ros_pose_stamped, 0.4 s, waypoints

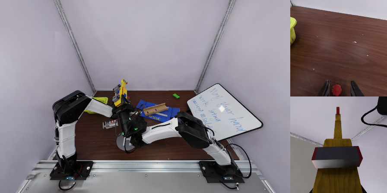R 235 138 309, 86 32 40, 0 79 -62, 44. L 428 206 54, 84 21 -49, 26 -97 3, 30. Camera -171 0 651, 78 1 -63, 0 -100 -1
right_pose: {position: {x: 0.2351, y: 0.1380, z: 0.3092}, orientation: {x: -0.285, y: 0.468, z: -0.161, w: 0.821}}
right_gripper: {position: 0.0439}
left_pose: {position: {x: 0.4281, y: 0.2059, z: 0.0541}, orientation: {x: -0.855, y: -0.120, z: -0.501, w: 0.052}}
left_gripper: {position: 0.0303}

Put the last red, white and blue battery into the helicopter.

right_pose: {position: {x: 0.2350, y: 0.1377, z: 0.3095}, orientation: {x: -0.284, y: 0.467, z: -0.160, w: 0.822}}
right_gripper: {position: 0.0000}
left_pose: {position: {x: 0.4212, y: 0.2122, z: 0.0274}, orientation: {x: -0.849, y: -0.117, z: -0.509, w: 0.078}}
left_gripper: {position: 0.0308}
